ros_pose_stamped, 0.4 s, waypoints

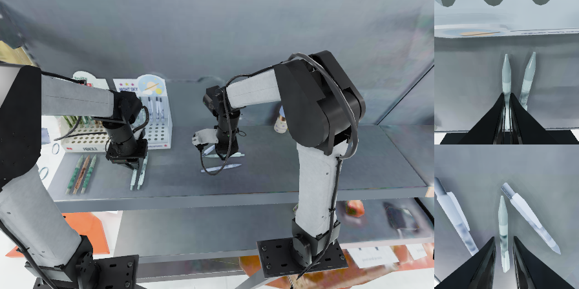R 323 -98 7, 0 2 -100, 100 -1 0, 27. L 294 185 16, -1 0 -100, -3 -100 0, 9. Camera -84 -1 565, 62 -11 -77, -11 -99 5
right_pose: {position: {x: 0.3233, y: -0.0982, z: 0.0072}, orientation: {x: -0.712, y: -0.702, z: -0.006, w: 0.004}}
right_gripper: {position: 0.0271}
left_pose: {position: {x: 0.2939, y: 0.1848, z: 0.0156}, orientation: {x: -1.000, y: 0.015, z: 0.006, w: 0.002}}
left_gripper: {position: 0.0093}

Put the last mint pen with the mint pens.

right_pose: {position: {x: 0.3238, y: -0.0972, z: 0.0100}, orientation: {x: -0.713, y: -0.701, z: -0.007, w: 0.007}}
right_gripper: {position: 0.0000}
left_pose: {position: {x: 0.2954, y: 0.1846, z: 0.0184}, orientation: {x: -1.000, y: 0.013, z: 0.002, w: -0.001}}
left_gripper: {position: 0.0243}
